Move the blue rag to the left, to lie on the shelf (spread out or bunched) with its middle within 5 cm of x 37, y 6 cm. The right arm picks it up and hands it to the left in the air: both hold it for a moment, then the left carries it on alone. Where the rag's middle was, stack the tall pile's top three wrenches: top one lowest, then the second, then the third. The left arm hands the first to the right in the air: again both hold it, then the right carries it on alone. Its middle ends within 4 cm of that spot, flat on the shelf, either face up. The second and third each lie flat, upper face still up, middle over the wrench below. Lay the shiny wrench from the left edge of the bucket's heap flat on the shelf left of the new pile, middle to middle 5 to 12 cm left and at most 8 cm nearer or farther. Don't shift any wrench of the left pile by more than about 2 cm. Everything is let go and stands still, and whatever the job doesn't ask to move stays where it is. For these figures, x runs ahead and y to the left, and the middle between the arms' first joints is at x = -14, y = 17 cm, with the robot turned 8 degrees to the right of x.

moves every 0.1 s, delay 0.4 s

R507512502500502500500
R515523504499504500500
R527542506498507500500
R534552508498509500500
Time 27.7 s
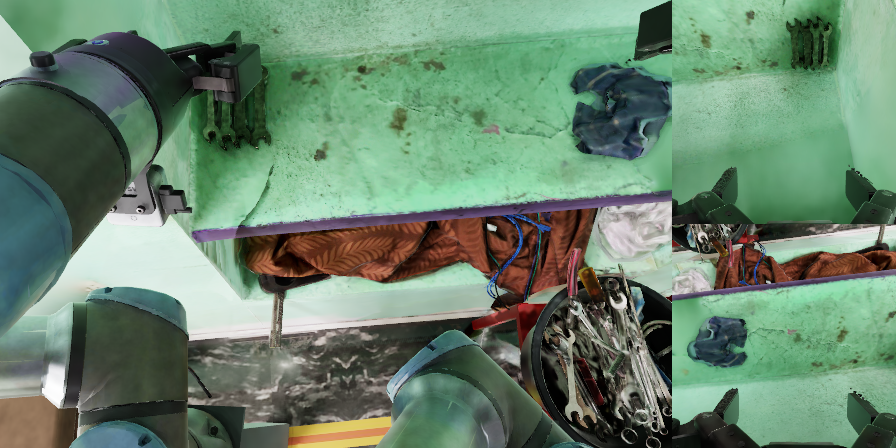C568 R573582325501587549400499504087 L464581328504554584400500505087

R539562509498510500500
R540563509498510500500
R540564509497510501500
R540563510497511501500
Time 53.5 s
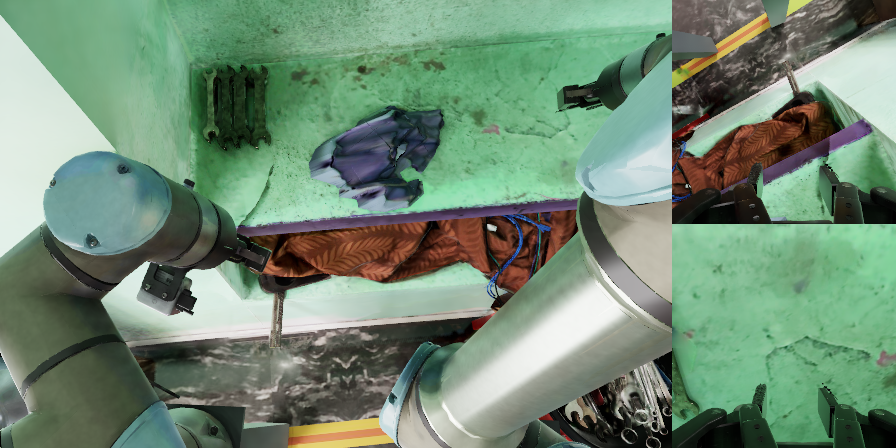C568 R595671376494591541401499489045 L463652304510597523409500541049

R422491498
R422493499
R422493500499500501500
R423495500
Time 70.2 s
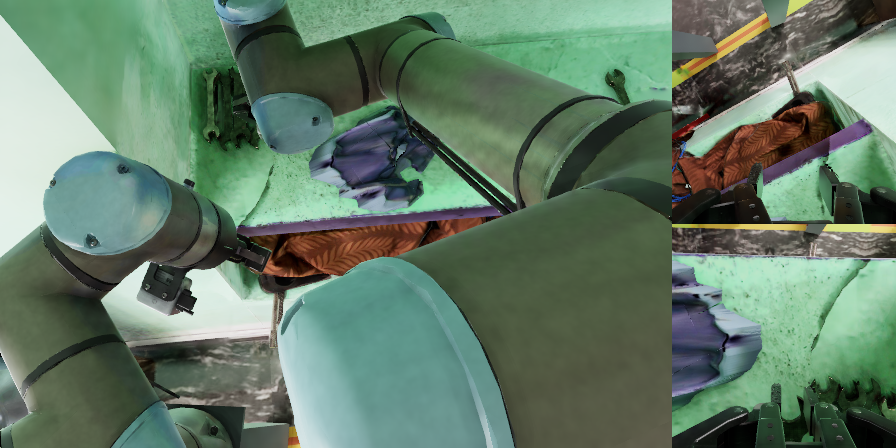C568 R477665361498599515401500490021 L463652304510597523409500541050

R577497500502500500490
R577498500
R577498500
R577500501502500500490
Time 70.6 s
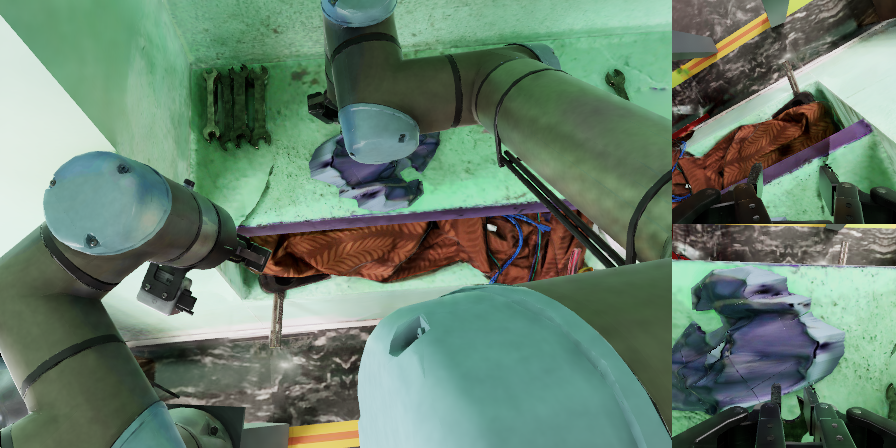C568 R502664361498599517401500490021 L463652304510597523409500541050

R577500501
R577502502
R577503503502500501490
R577506504
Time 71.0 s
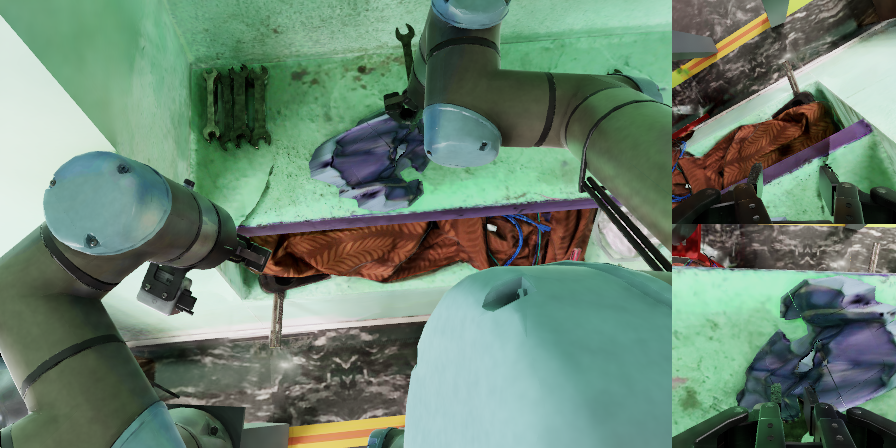C568 R529664361498598518401500490021 L463652304510597523409500541050

R576508504
R576509505
R576509506501500500490
R576510507
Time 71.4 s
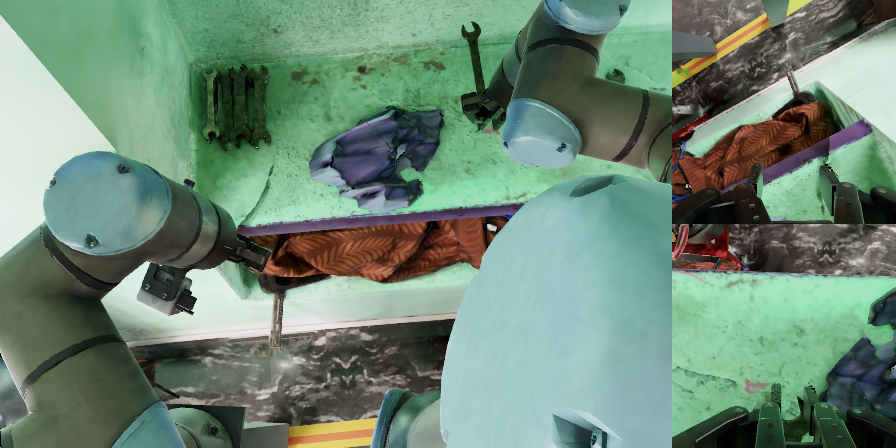C568 R558665362498598520401500490021 L463652304510597523409500541050

R576511507502500500490
R575511507
R573511506
R560508506501500500490
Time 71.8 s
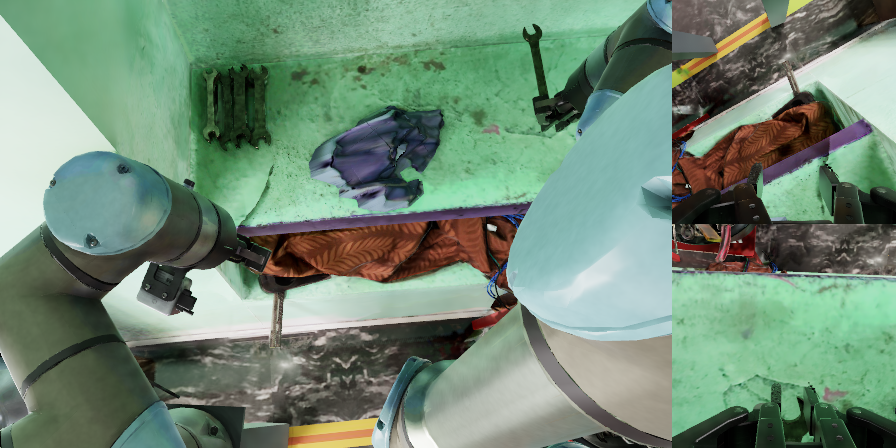C568 R589669364497598521401499490021 L463652304510597523409500541050

R547507504
R524503502
R511501501
hold
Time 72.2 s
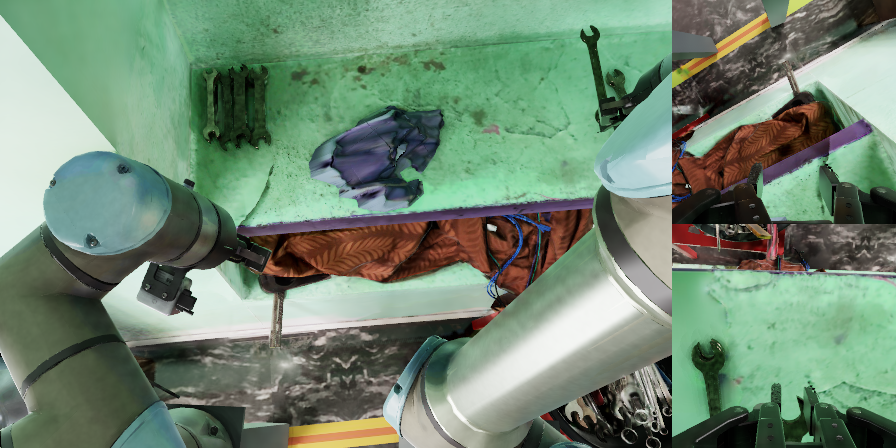C568 R615673366497597523401500490021 L463652304510597523409500541050

hold
R508502497496500500490
R516505492491500500490
R526510486484499500490
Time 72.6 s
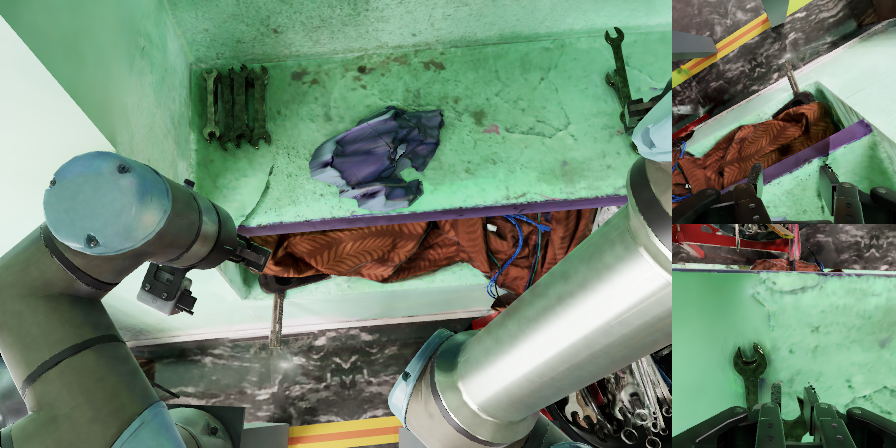C568 R624674367497597523401499490021 L463652304510597523409500541050

R531513483481499501490
R525518487485499501490
R515523492491500501490
R504520497497500500490
R503514499
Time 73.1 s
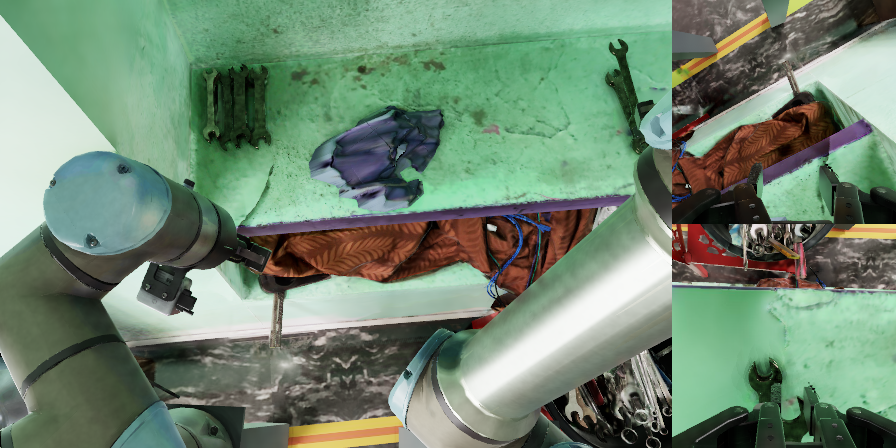C568 R630676364497599511401498489021 L463652304510597523409500541050

R501506500500500500525
R500504499500500500525
R500501499500500500525
R500500499500500500515
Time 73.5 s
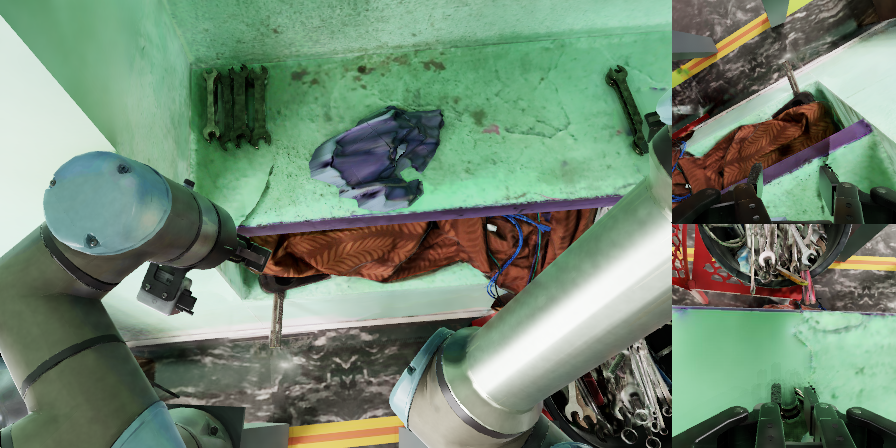C568 R636683361496600500401496489021 L463652304510597523409500541050

hold
hold
hold
hold
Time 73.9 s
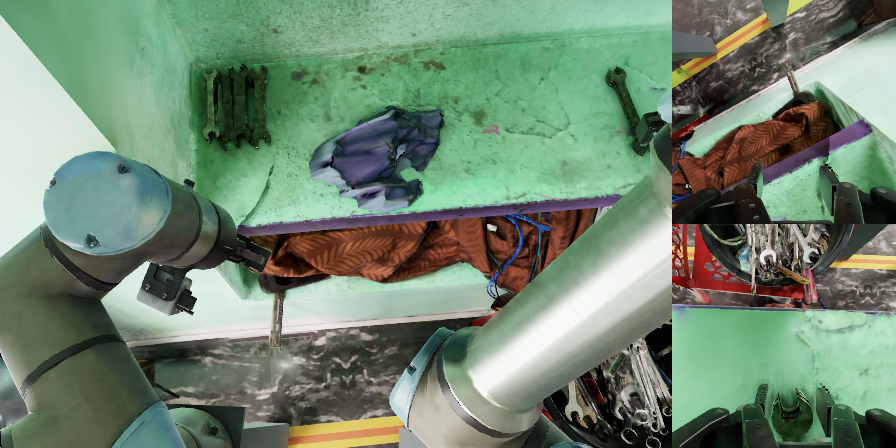C568 R636684361496600500401496489042 L463652304510597523409500541050

R501486495
R501473491
R497473468501499499500
R494484448503498499500
R491499430504497499495
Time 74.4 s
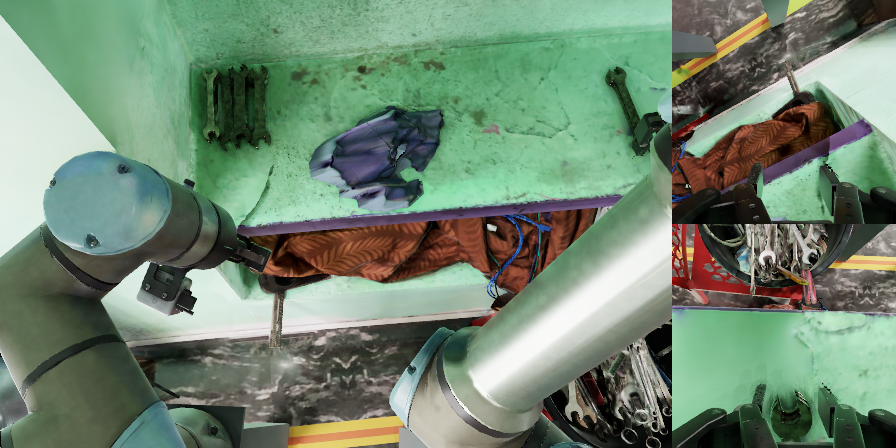C568 R635684361496600499401496489045 L463652304510597523409500541050

R491505428504496499495
R490516427504497499493
R490521428504498499500
R490532433504500499500
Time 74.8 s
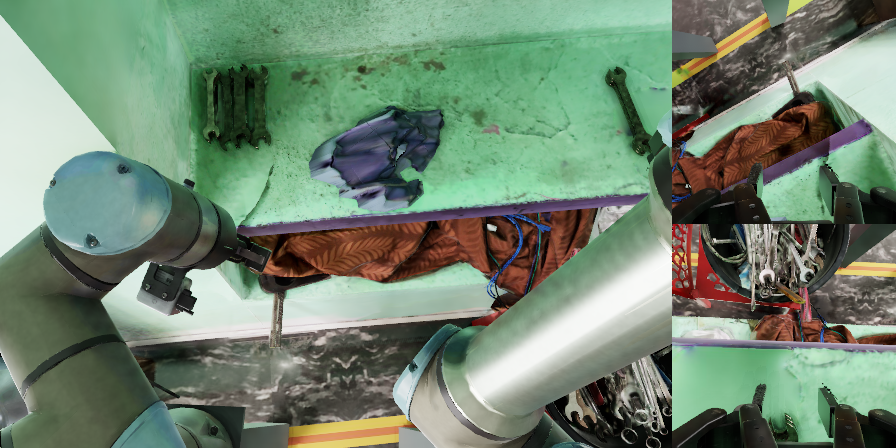C568 R635677351497600501401497488045 L463652304510597523409500541050

R490539437504501499500
R491550445504504500500
R491556450503505500500
R491563456503506501500
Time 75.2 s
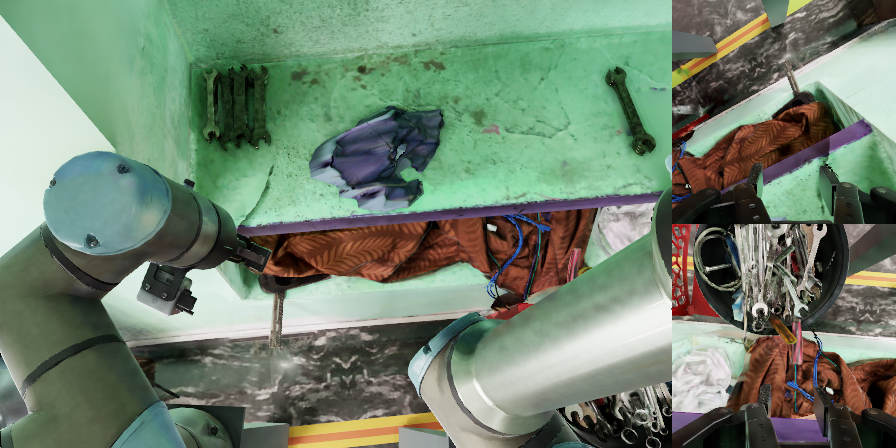C568 R631682322498600507401499484038 L463652304510597523409500541050

R491565458502507501500
R491566460503507501500
R490566460502507501500
R490566460503507501500
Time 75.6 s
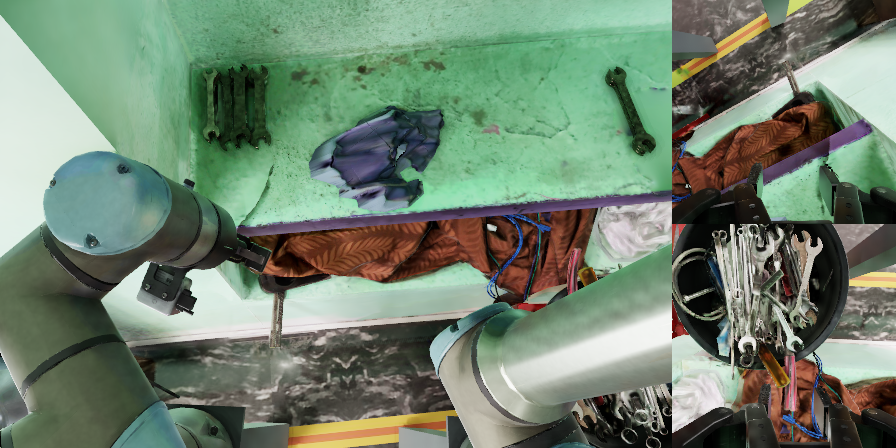C568 R629700302499599512401501489038 L463652304510597523409500541050

R490566460502507501500
R490564462503507501500
R490563463502507500500
R492552470502506500500
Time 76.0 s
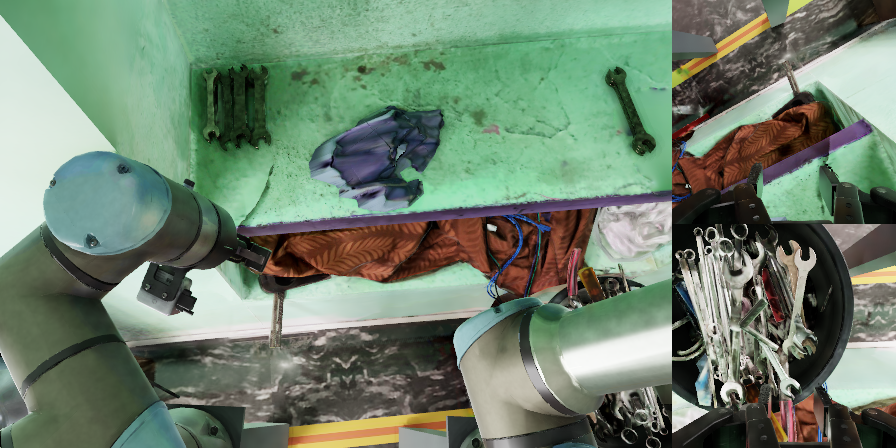C568 R626723287500599515400501497038 L463652304510597523409500541050

R494542476501504500500
R497521488
R498509495
hold
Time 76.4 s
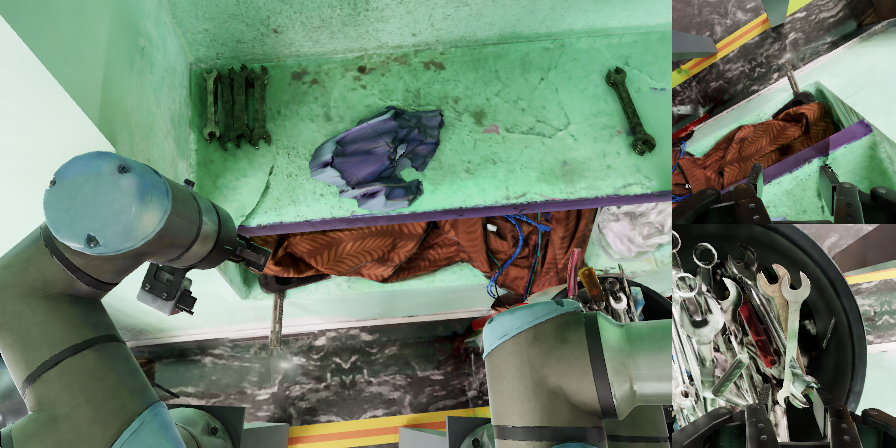C568 R623746273502598518400501506038 L463652304510597523409500541050

hold
hold
hold
R498508493500500500495
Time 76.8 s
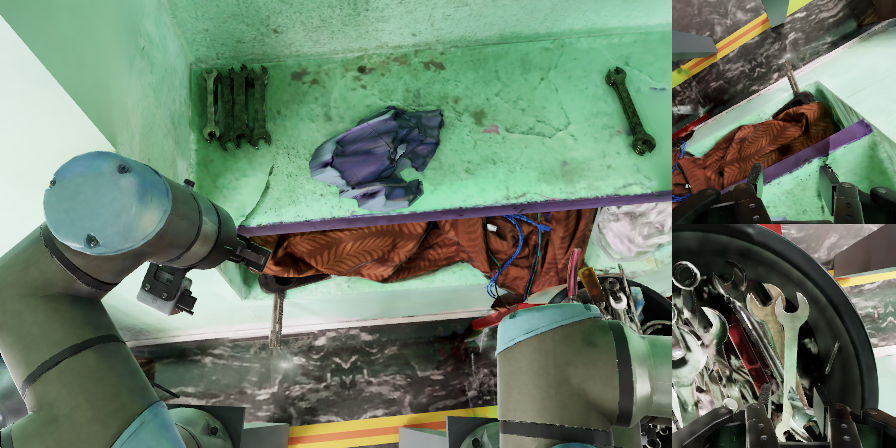C568 R622754269502598519400501509038 L463652304510597523409500541050

R498516485500501500495
R497528477499501501490
R498534476499501501495
R498533484499500500495
R499528493
R499518500
R499513500
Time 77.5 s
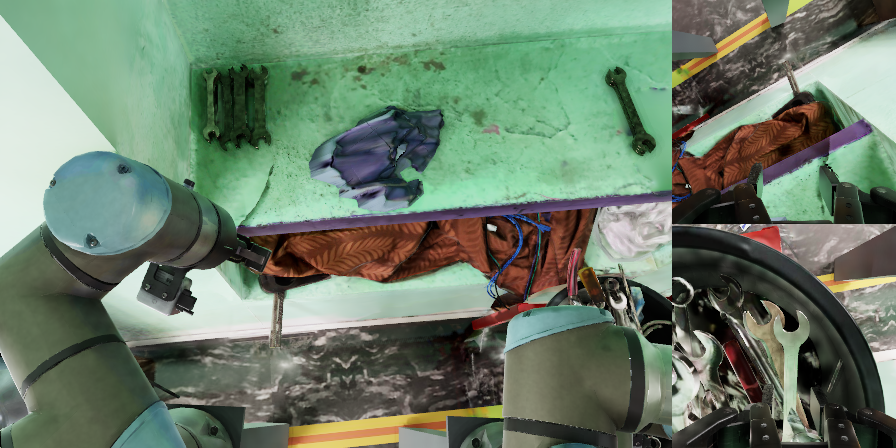C568 R622760264502598518400500510030 L463652304510597523409500541050

R499506500
R500503500
hold
hold
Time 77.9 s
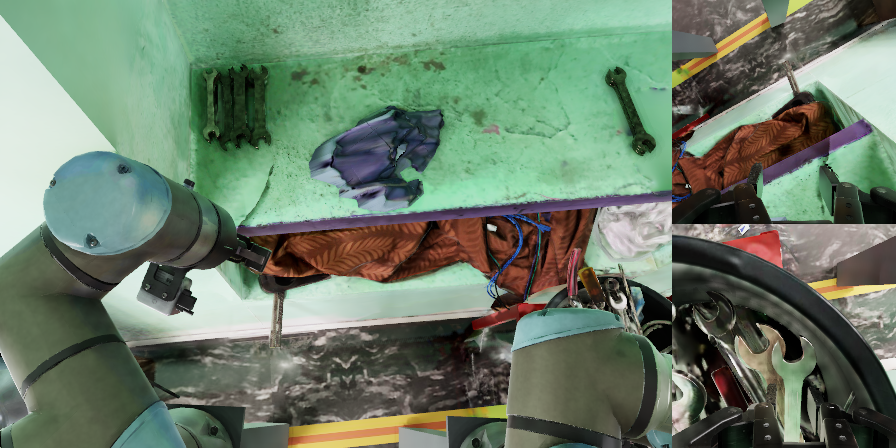C568 R622769261502598518400501510028 L463652304510597523409500541050

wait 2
R500501500500500500472
R500500500500500501472
R499500500500500501473
R499500500500500500486
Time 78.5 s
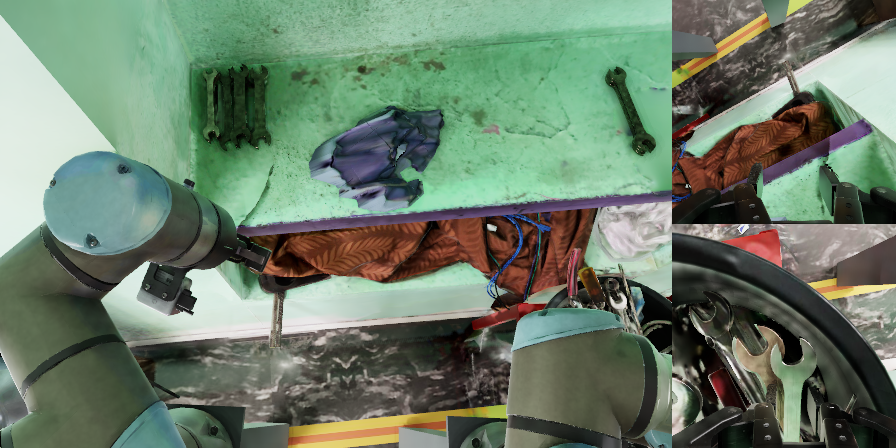C568 R622770261502598518400501510028 L463652304510597523409500541050

R500500500500500499486
R499500500500500500486
hold
hold
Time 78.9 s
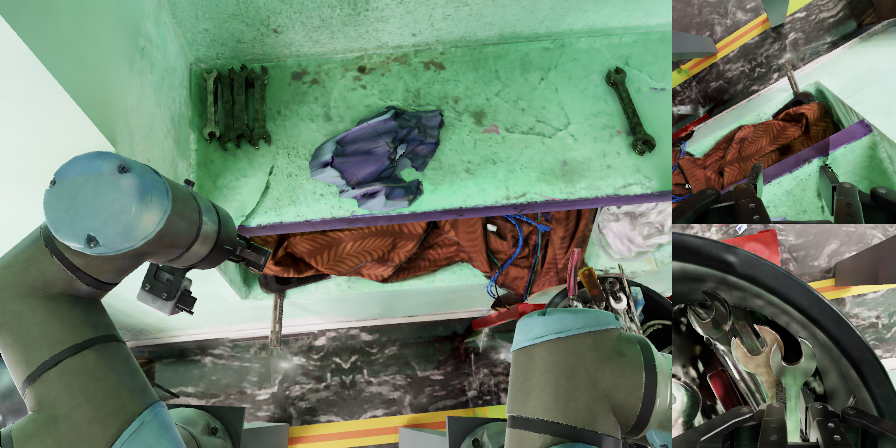C568 R622770261502598518400500509014 L463652304510597523409500541050

hold
hold
R505494494495498501490
R511489489491497501490
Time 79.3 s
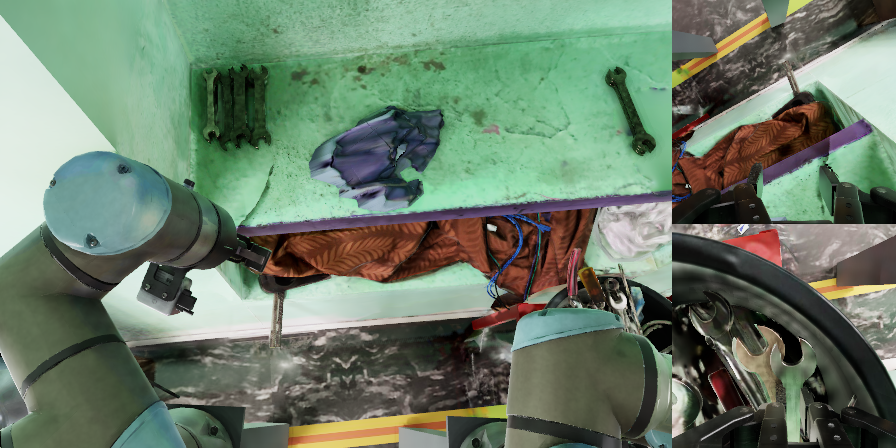C568 R622770261502598518400500510014 L463652304510597523409500541050

R514476487490497500490
R511468490492498500490
R506448499496498500490
R503436506
R500427519502498499490
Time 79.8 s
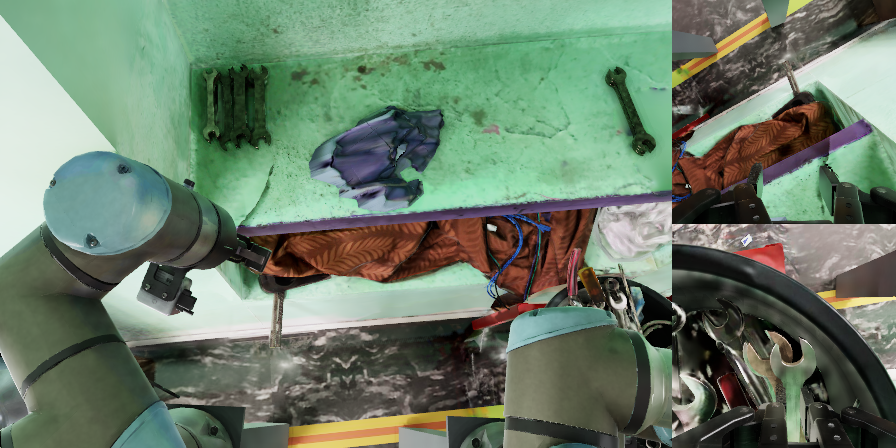C568 R624768258501599511400500507014 L463652304510597523409500541050

R501428527503497499490
R501428535503496499490
R500429536503496500490
R500430537503496500490
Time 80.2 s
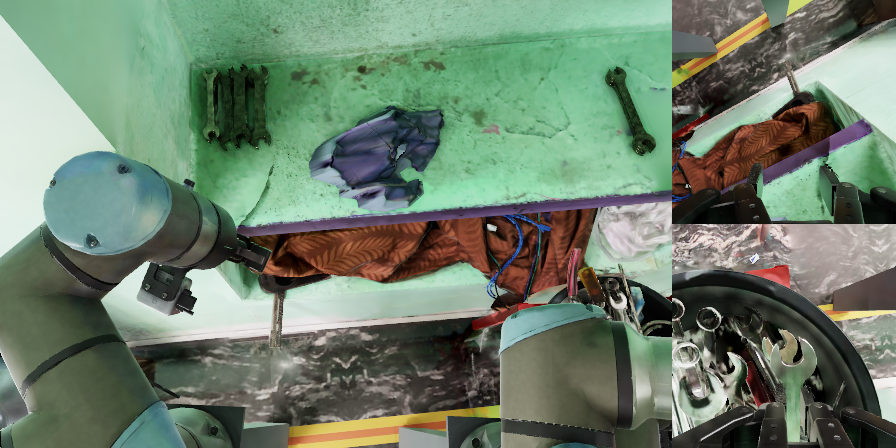C568 R625749258500600506400500505014 L463652304510597523409500541050

R500430536503496500490
R501430536503496499490
R502429537503496499490
R501431539504496499490
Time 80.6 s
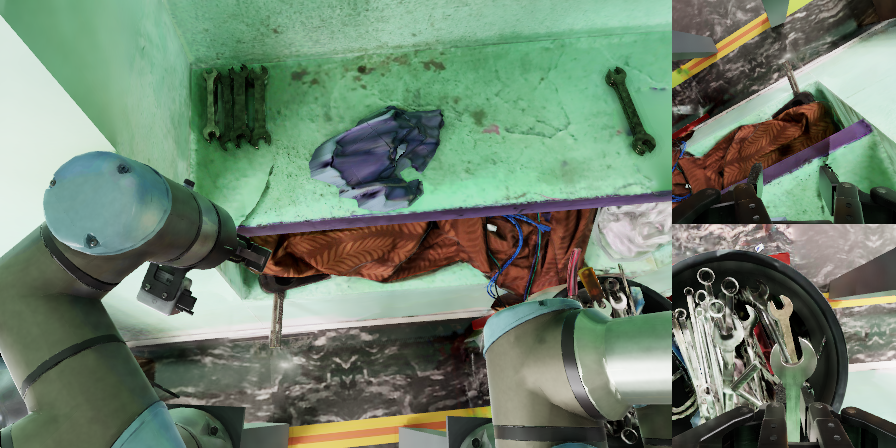C568 R625727268500600509400500501014 L463652304510597523409500541050

R501431540504496499490
R499438548503497500490
R498445555502497500490
R494463567
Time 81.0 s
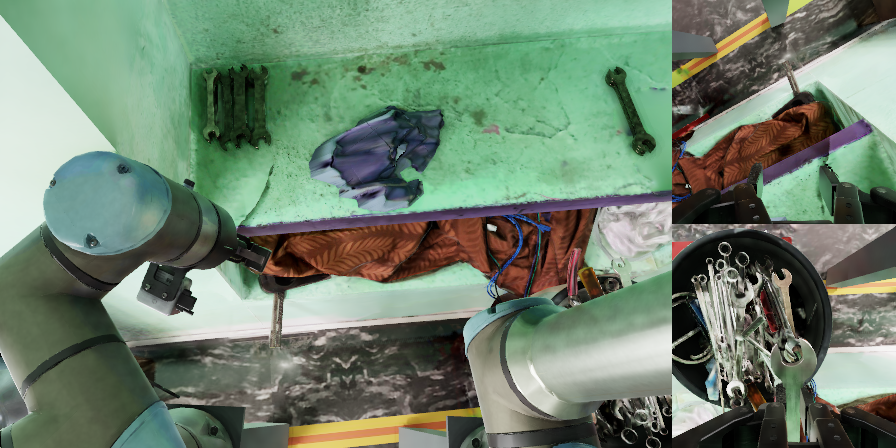C568 R624698283499599513400500495014 L463652304510597523409500541050

R492475572502498499490
R490491577
R490499577
R490506578
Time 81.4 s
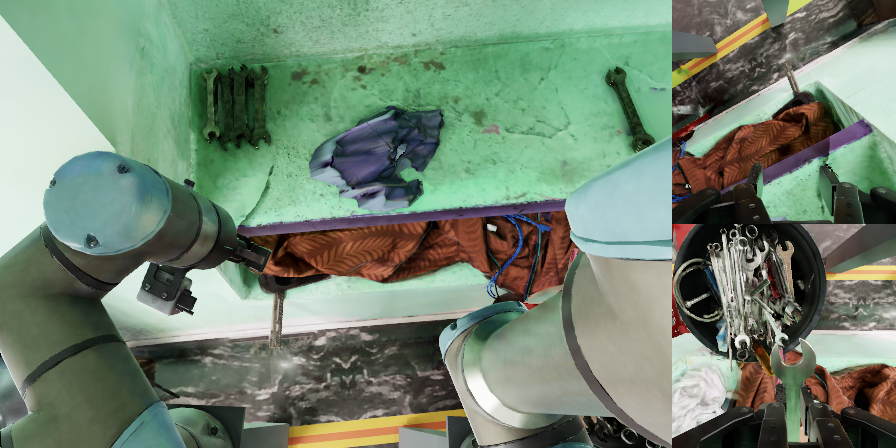C568 R623677301498599516400500491014 L463652304510597523409500541050

R490506578
R489507578
R489506578
R490510573
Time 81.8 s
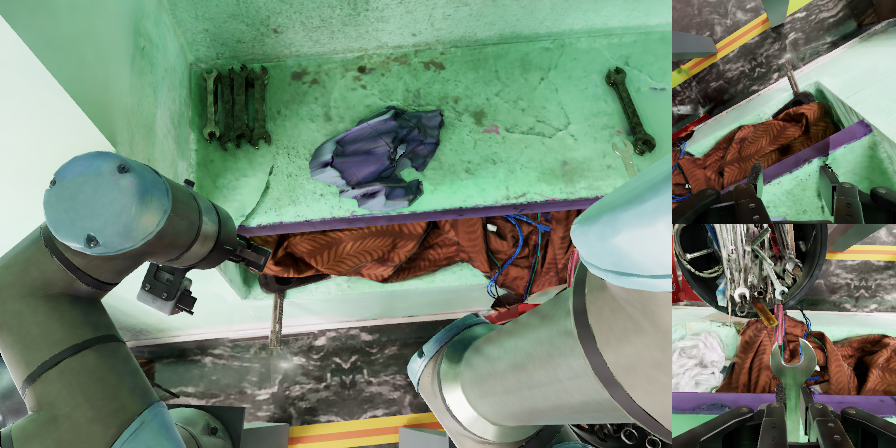C568 R619673328498598518401500489014 L463652304510597523409500541050

R491512569
R494523543
R497530522
R500528503
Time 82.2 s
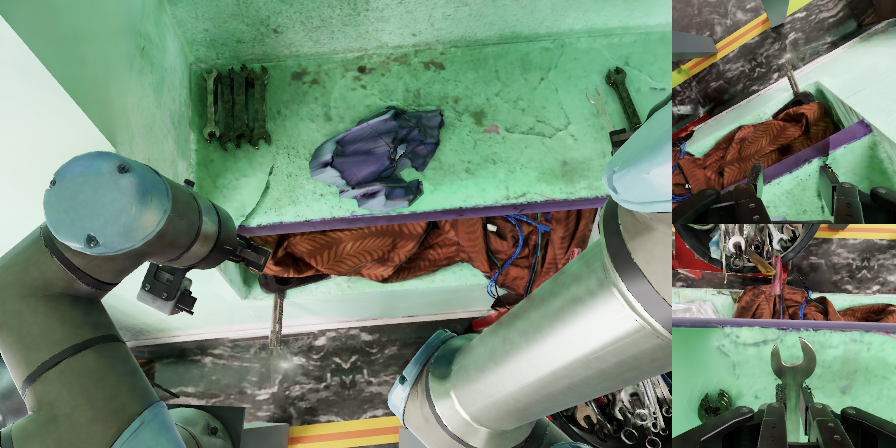C568 R615676356498598518401500489014 L463652304510597523409500541050

R500519501
R500508500500500500526
R500504500500500500526
R500501500500500500526
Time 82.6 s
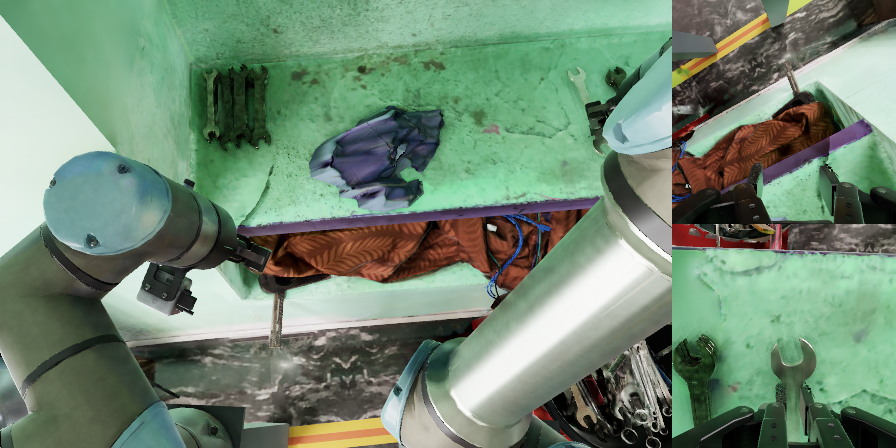C568 R613684370499598518401500489014 L463652304510597523409500541050

R500501500500500500516
hold
hold
hold
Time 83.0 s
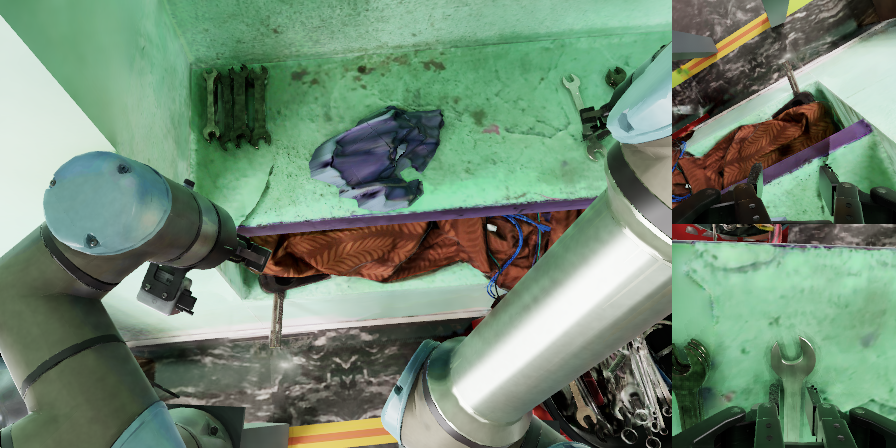C568 R613687371499598518401500489030 L463652304510597523409500541050

hold
R501486501
R502472502
R511453511505500501529
R520446518509500501529
R524451522510500501540
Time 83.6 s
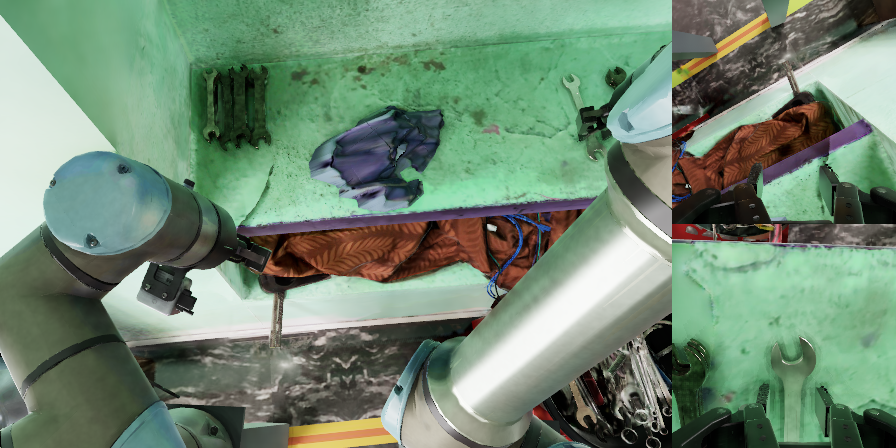C568 R613687370498598517401500489040 L463652304510597523409500541050

R521460519508500500534
R512478512505500500521
R506489505503500500508
R501497501
